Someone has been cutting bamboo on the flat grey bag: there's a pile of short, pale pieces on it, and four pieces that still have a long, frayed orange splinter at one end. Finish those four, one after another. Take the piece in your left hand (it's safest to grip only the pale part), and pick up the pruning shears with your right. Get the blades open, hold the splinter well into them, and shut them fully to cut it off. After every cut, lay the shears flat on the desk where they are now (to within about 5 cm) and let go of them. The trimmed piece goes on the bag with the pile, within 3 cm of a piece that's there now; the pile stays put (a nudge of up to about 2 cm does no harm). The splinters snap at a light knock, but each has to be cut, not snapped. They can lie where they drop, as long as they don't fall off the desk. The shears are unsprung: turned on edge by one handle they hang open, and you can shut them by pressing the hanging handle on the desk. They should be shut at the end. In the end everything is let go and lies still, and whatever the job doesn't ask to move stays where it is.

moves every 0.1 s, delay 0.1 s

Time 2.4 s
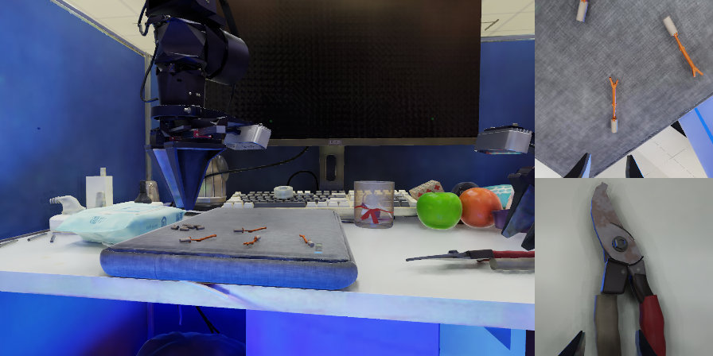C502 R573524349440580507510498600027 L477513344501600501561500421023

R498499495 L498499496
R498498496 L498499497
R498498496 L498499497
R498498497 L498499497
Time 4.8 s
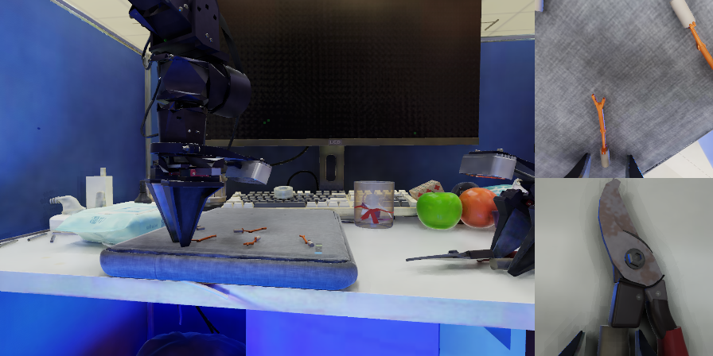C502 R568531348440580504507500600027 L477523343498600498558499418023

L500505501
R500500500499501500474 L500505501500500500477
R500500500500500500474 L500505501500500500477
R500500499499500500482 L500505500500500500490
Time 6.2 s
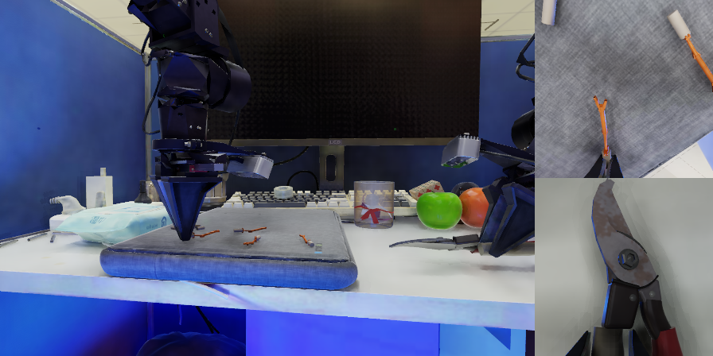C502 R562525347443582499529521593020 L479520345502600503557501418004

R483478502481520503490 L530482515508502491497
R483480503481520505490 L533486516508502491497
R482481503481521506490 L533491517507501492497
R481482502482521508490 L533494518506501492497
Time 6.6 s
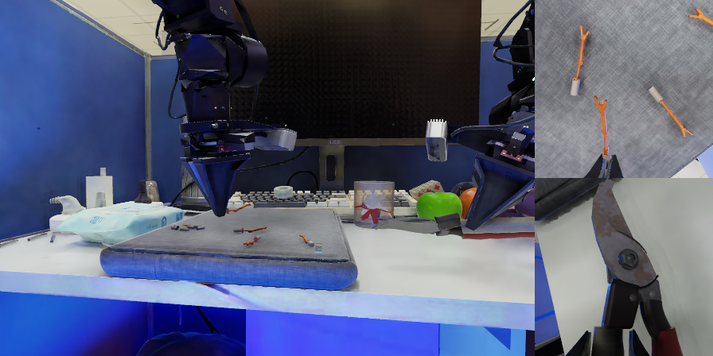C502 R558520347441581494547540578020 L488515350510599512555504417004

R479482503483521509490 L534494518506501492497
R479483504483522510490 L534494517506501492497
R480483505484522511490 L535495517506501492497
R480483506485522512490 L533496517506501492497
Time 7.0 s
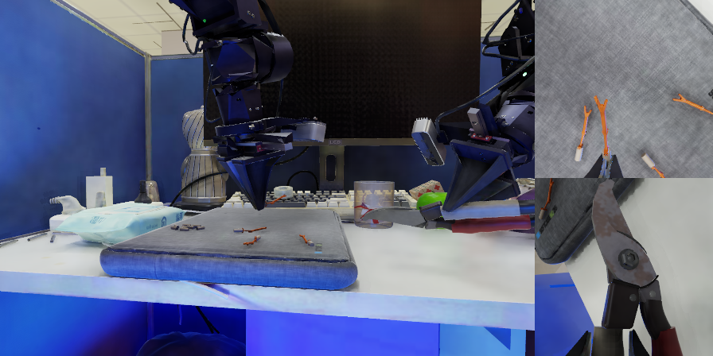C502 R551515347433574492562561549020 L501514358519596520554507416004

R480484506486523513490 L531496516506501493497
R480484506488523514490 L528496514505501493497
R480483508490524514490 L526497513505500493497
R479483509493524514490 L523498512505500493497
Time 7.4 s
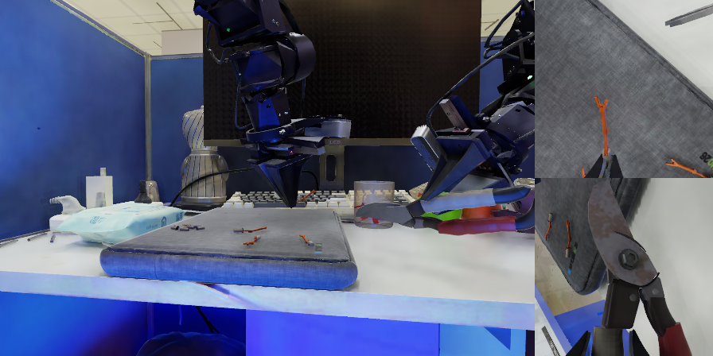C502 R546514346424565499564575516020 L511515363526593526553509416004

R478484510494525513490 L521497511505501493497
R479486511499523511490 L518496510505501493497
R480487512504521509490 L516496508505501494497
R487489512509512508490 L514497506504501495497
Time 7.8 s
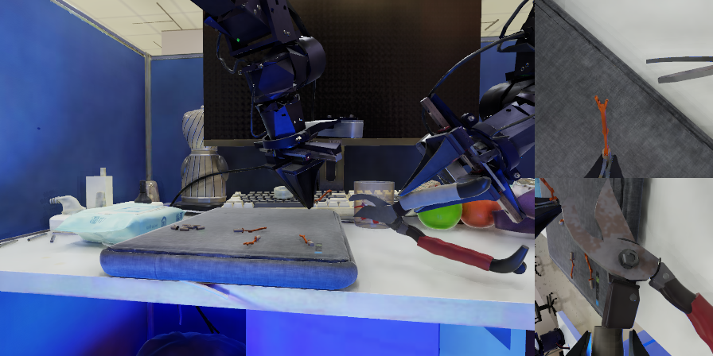C502 R540513346421560514560580493020 L516515366530590530553510416004

R494492512512504508490 L512499505503501496497
R499493510512499507490 L509499504502500497497
R498491507511497506490 L507497503
R497490506509497505490 L506495502
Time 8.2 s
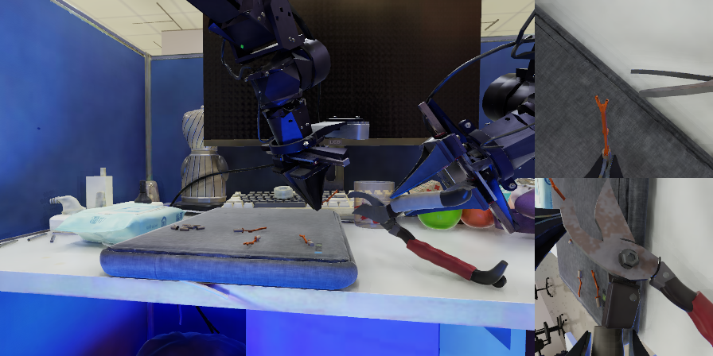C502 R538514348420555524555583494020 L518516367533589532553511416004

R497490505507497504490 L504495502
R497490505507497504490 L503496502
R497490505506497504490 L503496502
R497490505506498503490 L503497501
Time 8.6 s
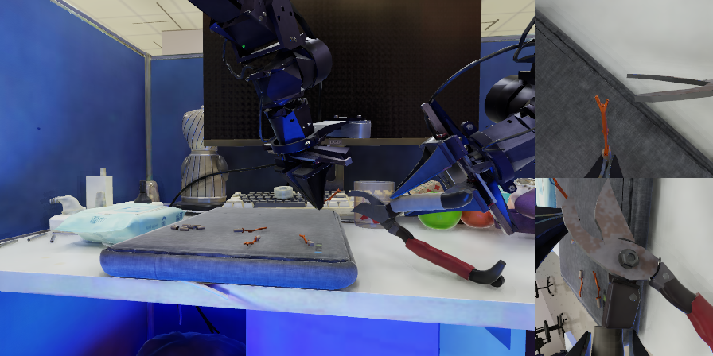C502 R538514348419554525554584496020 L519516368533588533553511416004

R497491504505498503490 L502497501
R498493503504499502490 L502498500
R499495502
R500497501
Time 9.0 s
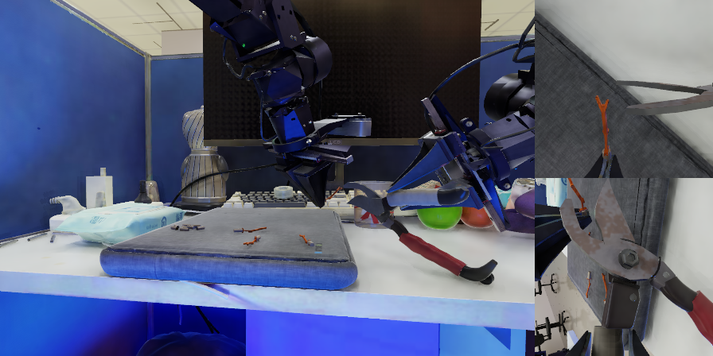C502 R538512349418551525552585500020 L519515368534588533553511416004

hold
hold
hold
hold
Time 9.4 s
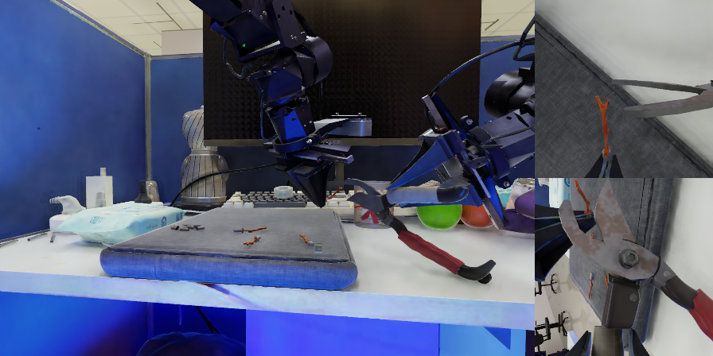C502 R538512349417550526552585501020 L519515368534588533553511416004

hold
L504498501
R500501500 L509496502
R500501500501499500490 L512497500499500502497
R501502500 L511501497498499503497
R501502500 L507503495498498504497
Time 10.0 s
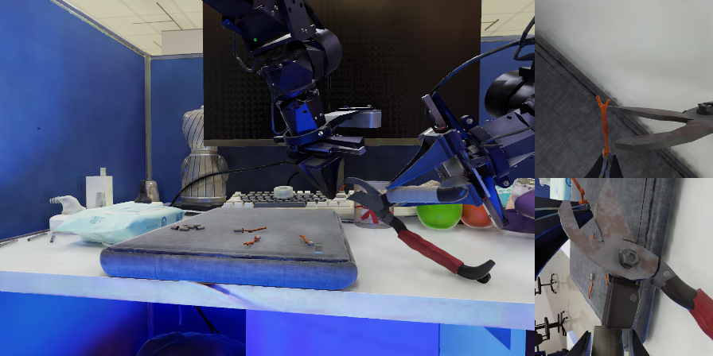C502 R538512349417550526552585502020 L525512369535587534553511416004

R500503500500499501490 L504502495498498504497
R500503500 L501502497499498503497
R500503500 L498503497
R500503500 L497504499
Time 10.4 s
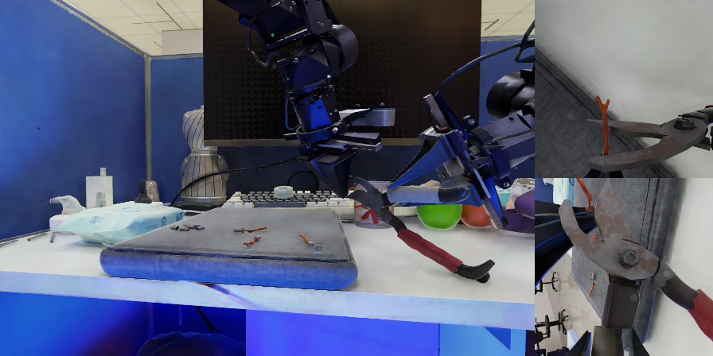C502 R538512349416548526551586504020 L527512367533588533554511416004

R500503500 L497503500
R500502500 L498501501
L498501501
L497502501
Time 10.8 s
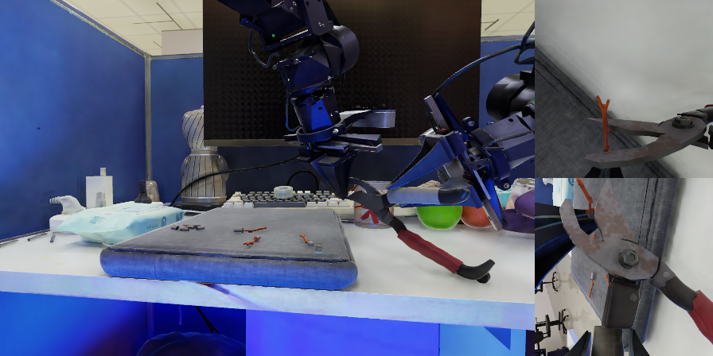C502 R538512349416548525551586503020 L527512367533588533554511417004

L498503500
L498503499
L499502499
hold
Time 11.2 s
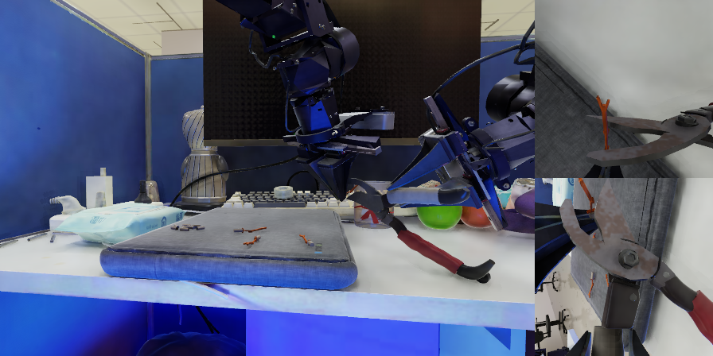C502 R538512349416549525551586503020 L526513367532589533554511417004

L500498501
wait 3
R501502501503499501490
R501504501506497502490
R501504501508496503490
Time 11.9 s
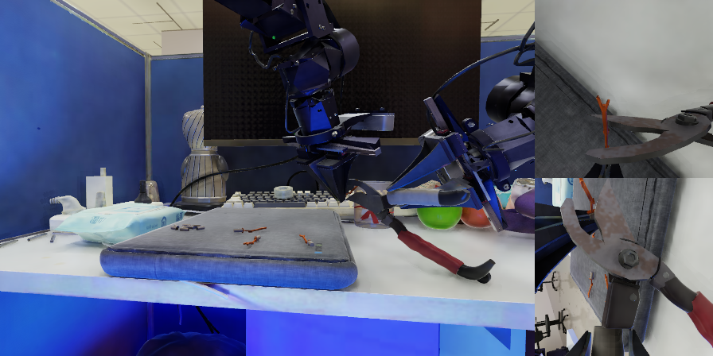C502 R538513350416548526551586506020 L526513367532589533554512417004

R501504501508495504490
R501503501508495504490
R501504501508496504490
R502505502509496503490
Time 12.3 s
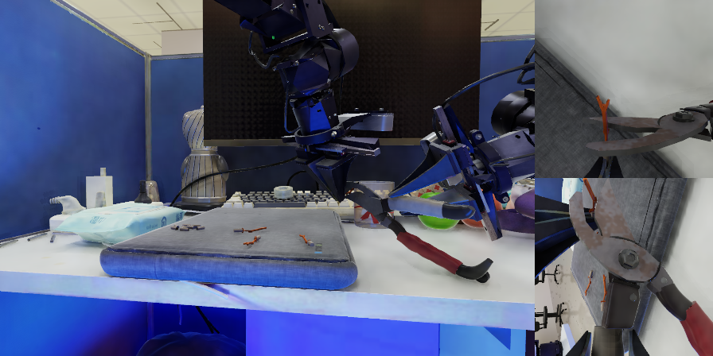C502 R538514350413542525547587515020 L526513367531589534555512417004

R503507503511495502490 L501500499
R504510505516494499490 L500501497
R505513507521493496490 L500502494
R506514510524493494490 L500503493
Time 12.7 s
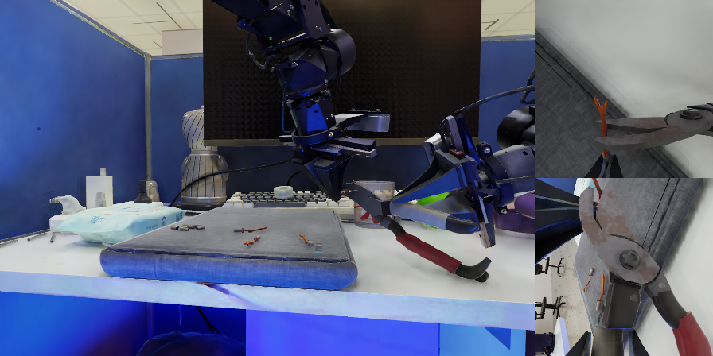C502 R539516351409534524541585533020 L524513368530589535556513418004

R507515511524495492490 L500503492
R505507508518496495490 L497501498
R503504505513498496490 L496499501
R501503502507499498490 L497499502
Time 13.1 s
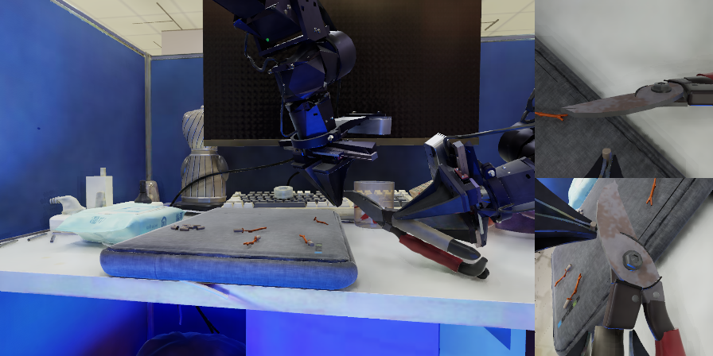C502 R541521354411535528545572553020 L525514366532589533554511417004

R501502501504500499490 L497500502
L497500502
L498500501
L498499501
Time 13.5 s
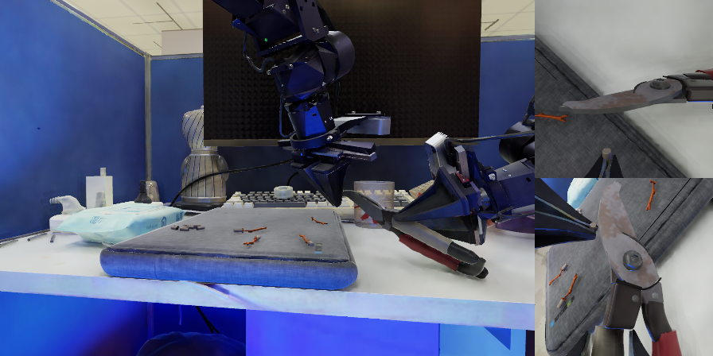C502 R541521355411535528545570555020 L524514366532589533554511417004

hold
hold
hold
hold
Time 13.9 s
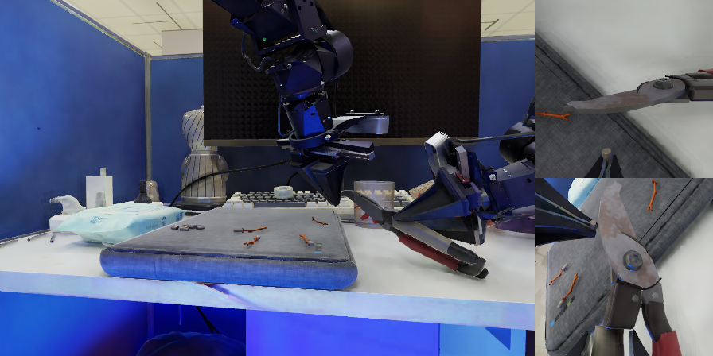C502 R541521355411534528545570556020 L524514366532589533554512417004

R503502499500498497490 L496500499498499501497
R505503498501496495490 L492500498497497502497
R511506496503491490490 L481500495494493503497
R515507494505487486490 L470501493491489505497
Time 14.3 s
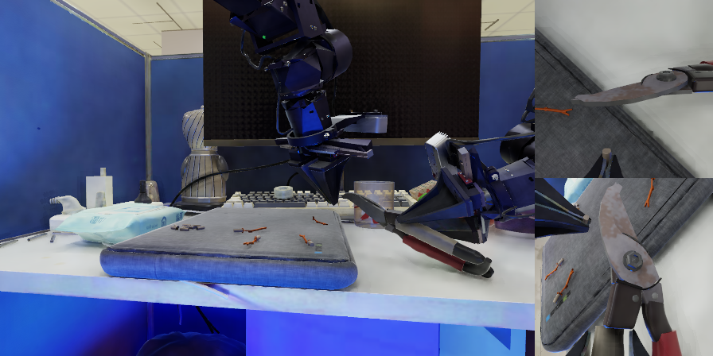C502 R543522355412540525546566559020 L522514365530590531556510418004

R518509490508484483490 L458500492489486506497
R519509488509481482490 L450502490488484507497
R519509488511480483490 L447504489487484507497
R520509488511480484490 L447504490487484507497
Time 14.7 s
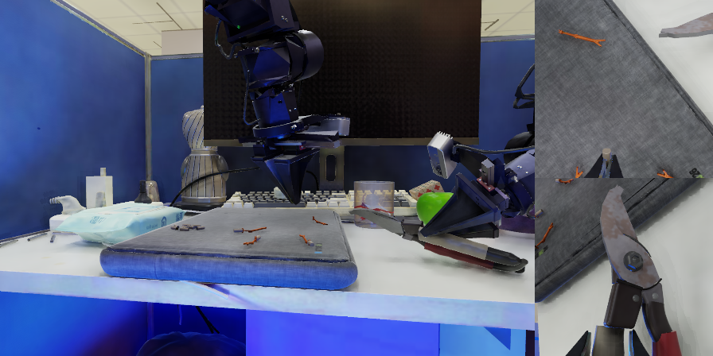C502 R551525353419557514546546576020 L505513362518596523570504428004

R519508489512480486490 L449505490488485507497
R520508490513480486490 L451506490488486507497
R519507490513481488490 L457507491488487507497
R518506491513481490490 L462509490489487506497
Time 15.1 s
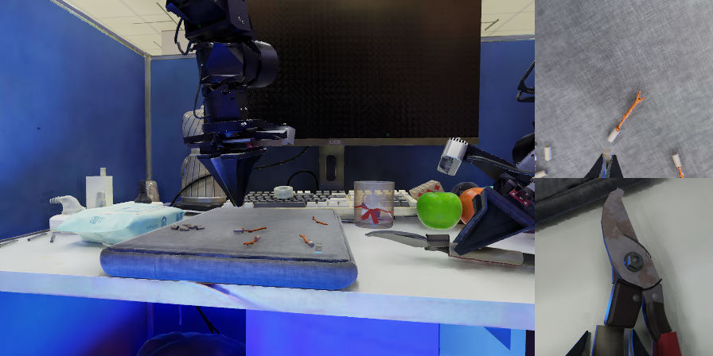C502 R559529351429570507532523592020 L487514361508599512582501442004

R516505493512483491490 L468510491489488506497
R514505493511485493490 L474510492490489505497
R512504493509487494490 L479511493491491505497
R512504493508489494490 L482514493492493505497
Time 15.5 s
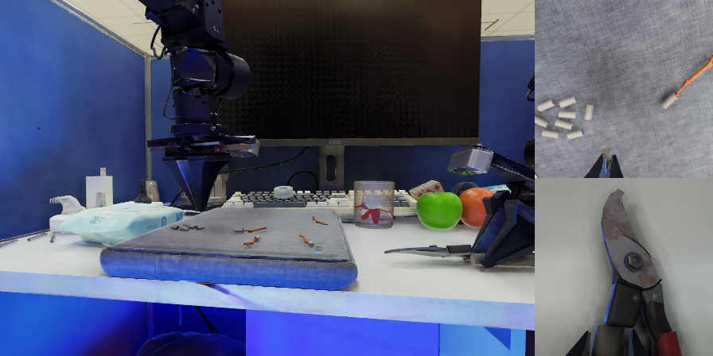C502 R564531350433574506516507598020 L478516359502600504588500453004

R511504494506491495490 L486515494494496503497
R509503494504492496490 L489516494496498502497
R507503494502495496490 L494513496
R506503494500496496490 L497508498
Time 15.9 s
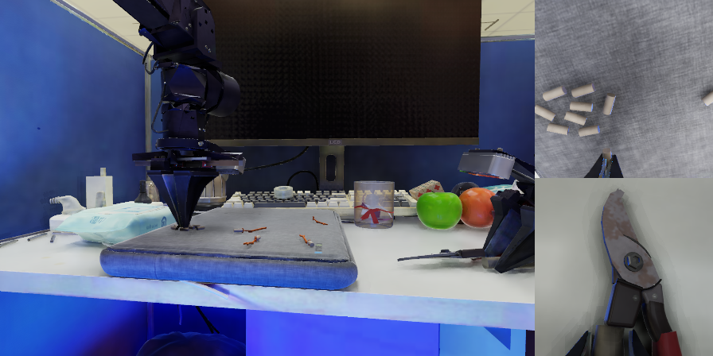C502 R567531350435576507505495600020 L474521358499600498590500457004

R505503495499498496490 L498504498
R505503495498499497490 L498503497
R504503495497500497514 L499501498499500501514
R504503495497500497508 L499501498499500501512
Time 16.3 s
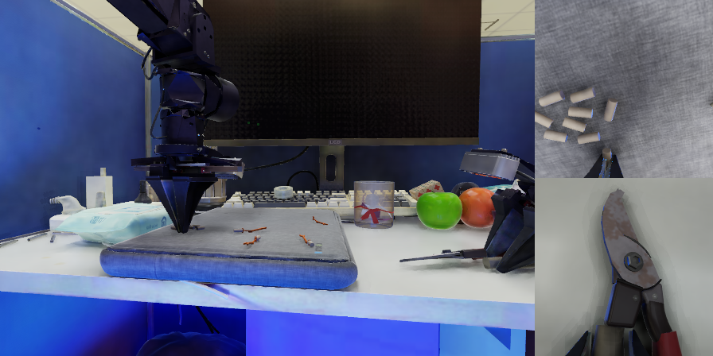C502 R567531350435576507503493600021 L474522358499600499590500457006

R504503495497500497505 L499501498499500501508
R502501495497500498500 L499501498
R501500495497500499500 L499501498
R500500496
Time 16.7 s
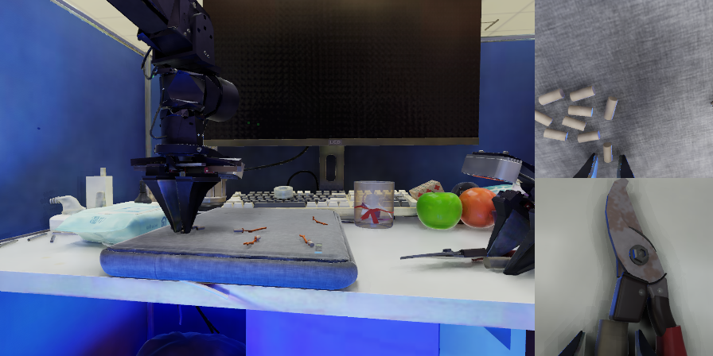C502 R568532349437578506503495600027 L474522357499600498590500457014

R500500498
hold
hold
hold
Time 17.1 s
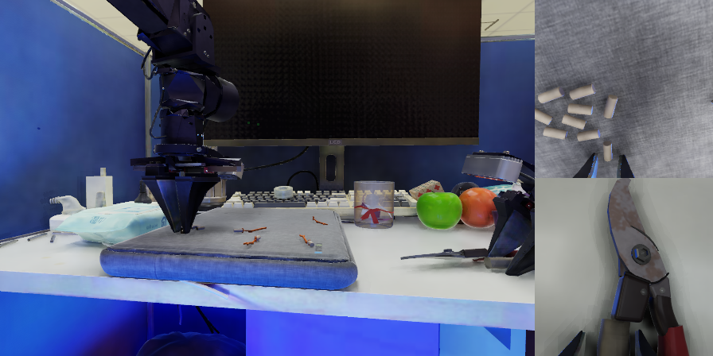C502 R568532349437578505503496600027 L473522357499600498590500457014

hold
R505493499 L501492500
R510487499499501500500 L503484500
R515478498499502499500 L509480502502509498508
R517474498498503498500 L515481500503518496508
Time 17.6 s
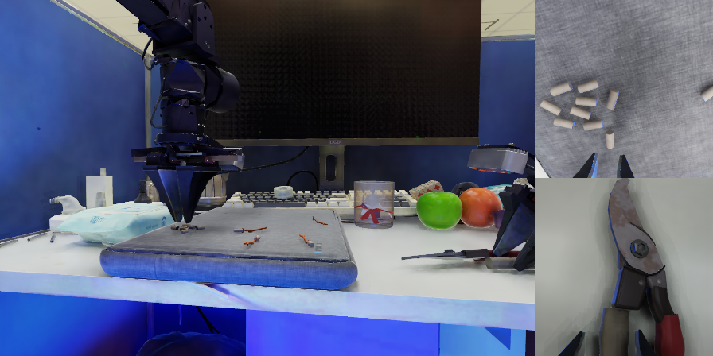C502 R570529348438578504504498600027 L474518358499600499590500456016

R511482498498503498500 L522483501504525495505
R504492498498503499500 L527482502504528494500
R500498499 L529485503505530493500
L527493501504530494500
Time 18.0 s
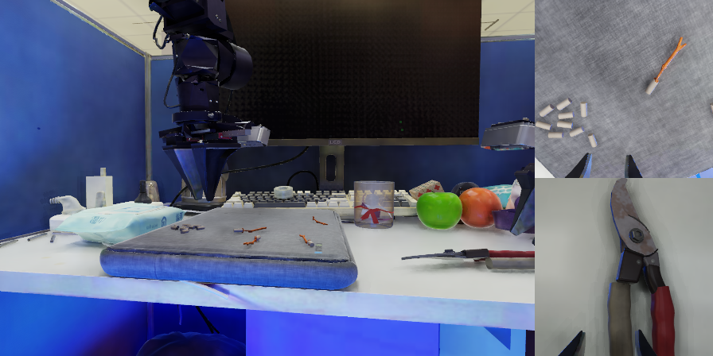C502 R574523347440580504507500600027 L483511359507600505570499429022

L522499501504528494500
L520501502504525494500
L514503502503520495500
L510504501503517496500
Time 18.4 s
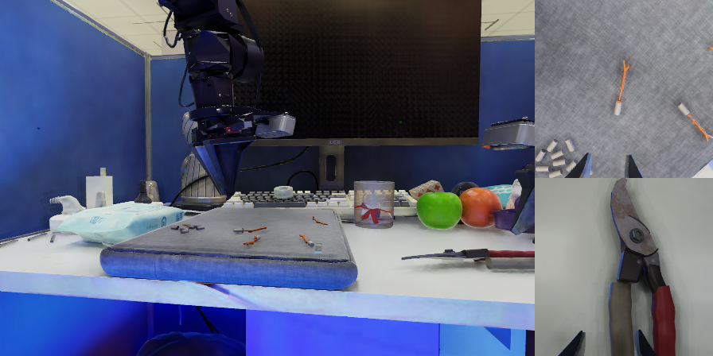C502 R574523347440580504508500600027 L488510360514599506545499411022

L507504501502512496500
L505502501501509496500
L505498501501505497500
L504498500501502498500
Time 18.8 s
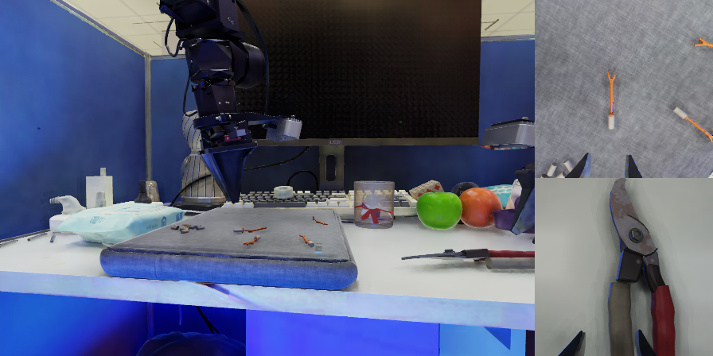C502 R574523347440580505508500600027 L489512360516599505535499406022

L503497501
L503497501
L503497501
L503497501
L502497501
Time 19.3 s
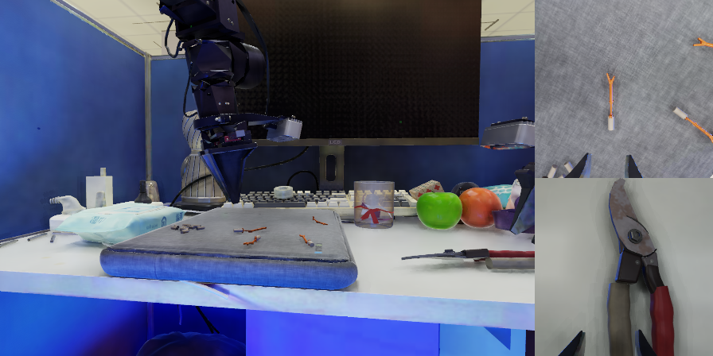C502 R574523347440580505508500600027 L489513360516599505534499406022

L501498500
hold
hold
hold
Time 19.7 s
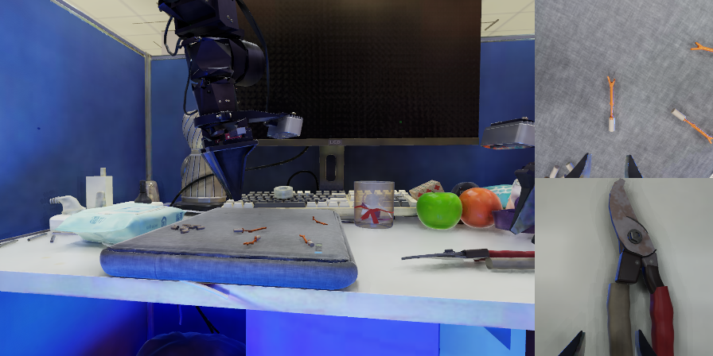C502 R574523347440580505508500600027 L490512360517598506534499406022

hold
R495504501 L500507501499501501500
R490508502500501500500 L499513502499502502500
R486512503500502500500 L499521502499503504500
R486515504500503500500 L499527502498503505500
R490514504 L498526502499502504500
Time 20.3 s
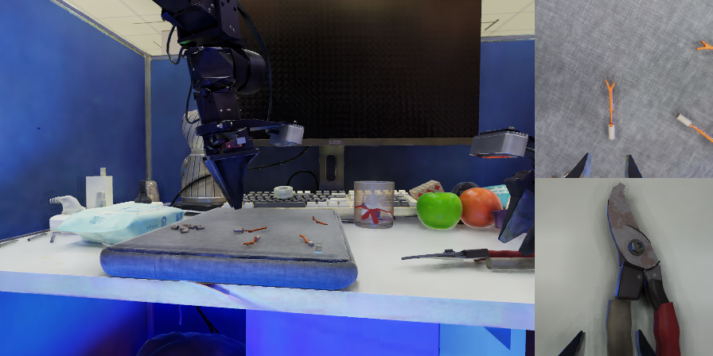C502 R570526348440580505509500600027 L490516360516599504532499405022

R493513503 L498522501
R496510502 L499514502
R497509501 L499509502
R499506501 L498506502
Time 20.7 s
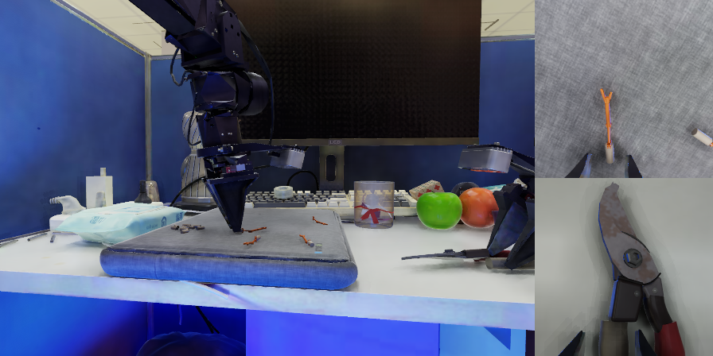C502 R568530348440580507511499599027 L490522360515599503531499405022

R500504500 L498505500
R500503499 L498504500
R500502499 L498504500
R500502500 L498504501
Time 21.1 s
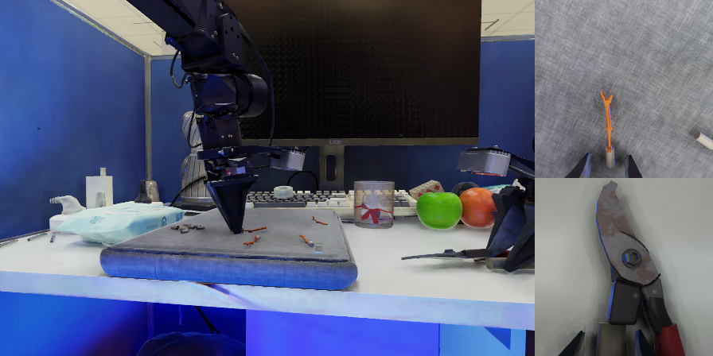C502 R568530349440580507511499599027 L490523360515599503531499405022

R500502500 L498504501
L498503500
L499502500
L499502500
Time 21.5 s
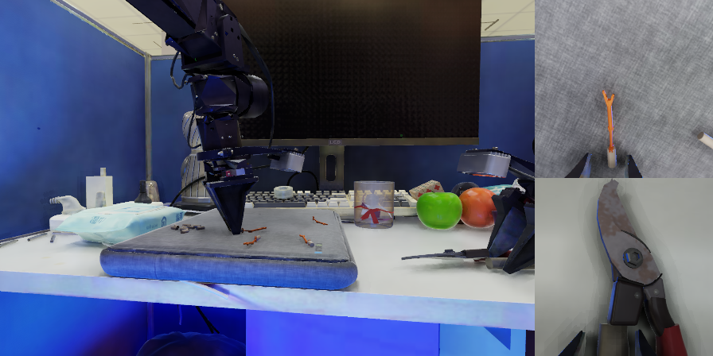C502 R568531348440580506511500599027 L490523361514599504531499405022

L499502500
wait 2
R500500500500500500474 L500501500499500500478
R500500500500500500474 L500501500499500500478
R500500499500500500482 L499501500500500501490
R500500499500500500482
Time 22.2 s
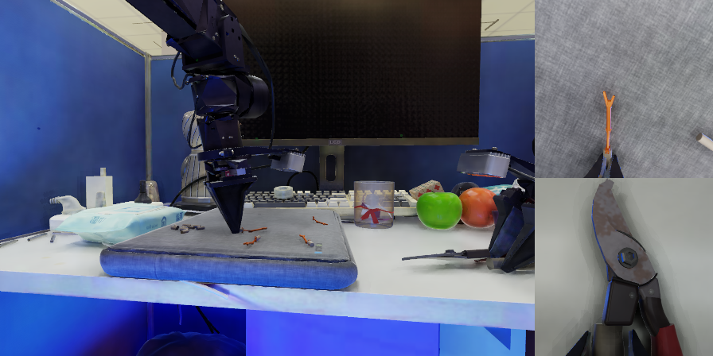C502 R568531349440580507511500599020 L490523361514599503531499405004

R499500499500500500482
hold
R497496499498503499490 L499499500
R494491500496506499490 L500496500
R489483499490512499490 L501492500501499499497
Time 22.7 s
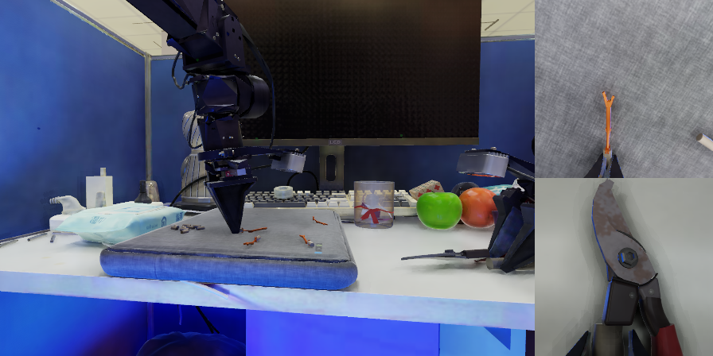C502 R567531348441581506514502599020 L490523361513599504531500405004

R485476500486516500490 L503488500501498497497
R482473502483519501490 L508483501503497494497
R482474502480521502490 L512478502505496491497
R483476501478521503490 L520475504508496488497
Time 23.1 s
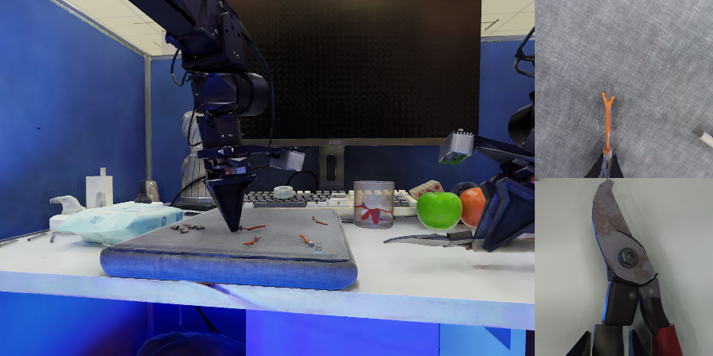C502 R561524348443582501534522591020 L490521361515599507533502406004

R483478501478521504490 L527476504508496486497
R481481500478522507490 L533479504508495486497
R479480500479522509490 L535480505508495486497
R479481501480523510490 L535482506508495486497
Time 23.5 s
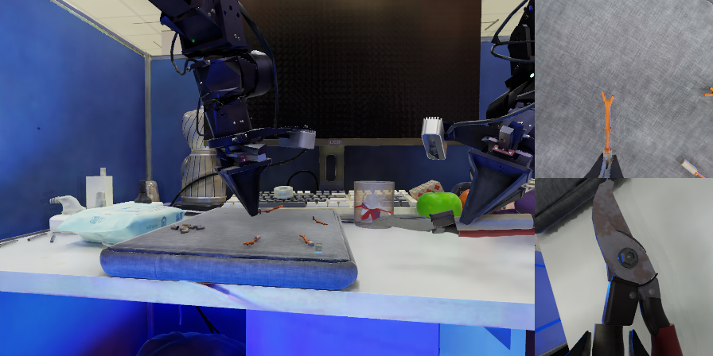C502 R556518348439579494554546570020 L498517363526595518539506408004

R479481502480523511490 L535483507508495486497
R480482503481523512490 L533485507507496487497
R479482504482523513490 L532486507507496488497
R479484504484524514490 L528487506507496489497
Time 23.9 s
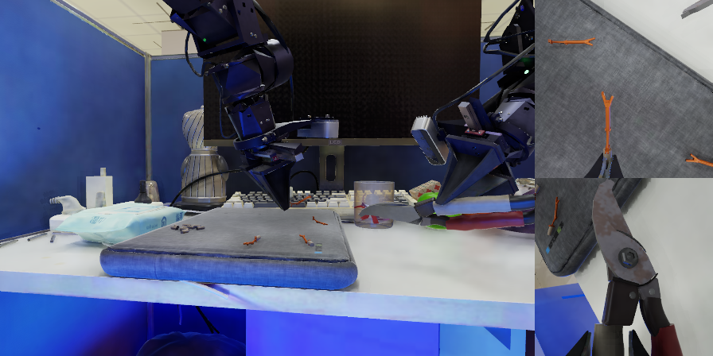C502 R551514347431572494563564544020 L508515365534590526545509411004

R479484505486525514490 L525489506506496489497
R479483507489526514490 L521489506506497490497
R478482508491526515490 L519488507506497490497
R477485508495525513490 L517489505506498491497
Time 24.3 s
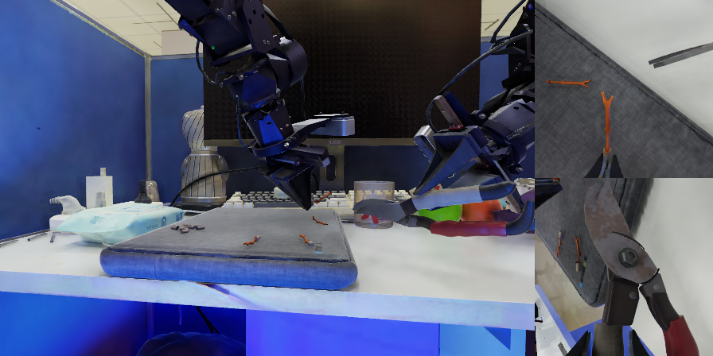C502 R544513347423563504563577510020 L515516366541585533550510414004

R478486509499524510490 L515488505505498492497
R485489511506515509490 L513487505504499493497
R493492512511506509490 L511487505504499494497
R498494510511500507490 L509489503503500495497
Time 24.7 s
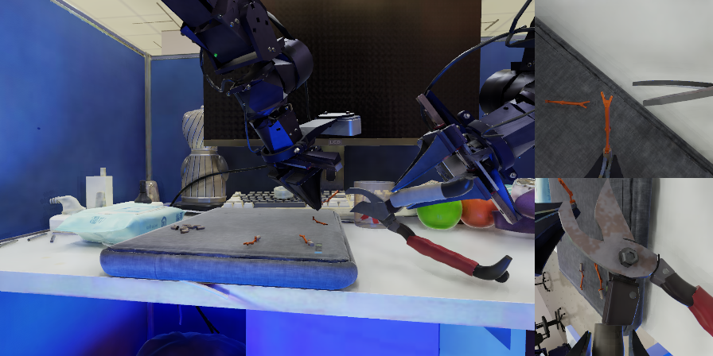C502 R538513347421557521557582492020 L518516368544581538552511416004

R498491507510498506490 L509491502502500496497
R497490505508497505490 L507490501501500497497
R497491504506497504490 L506491501501500497497
R496491504506498504490 L506491501501501497497
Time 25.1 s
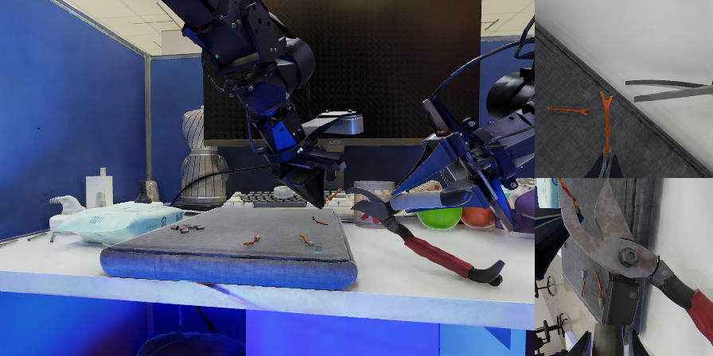C502 R539513348419554525555584496020 L519515368545580539553512416004

R497491504505498503490 L505492500
R497491504505498503490 L505492500
R497491503504498503490 L505492500
R498494503503499502490 L504493500
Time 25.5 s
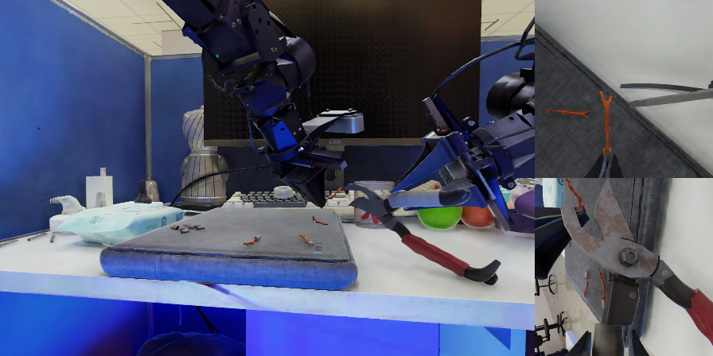C502 R538512349418551525553585499020 L520515368546580539553511416004

R499496502 L503494500
R500498501 L501496500
L501497500
L500498500
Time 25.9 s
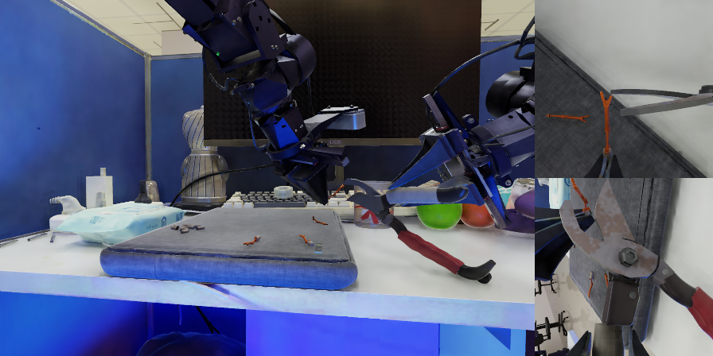C502 R538512349417550525552585501020 L521514368547579540553511416004

hold
hold
hold
hold
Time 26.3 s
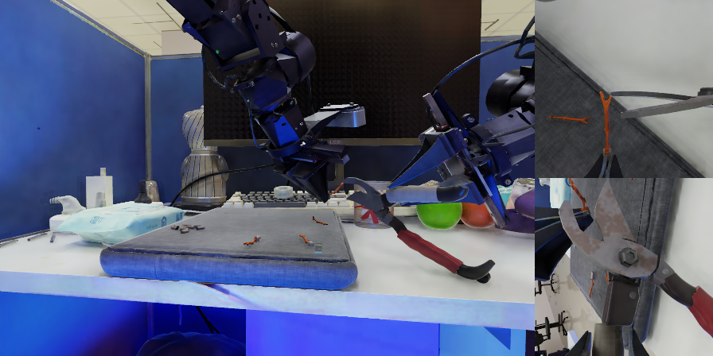C502 R538511349417550526552585501020 L521513368547579540553511416004

hold
L504499501500499501497
R501501500501499501490 L508498501
R501502501 L511499500500498502497
R501503501502499501490 L509504498499497503497
R500504500 L506505497499496503497
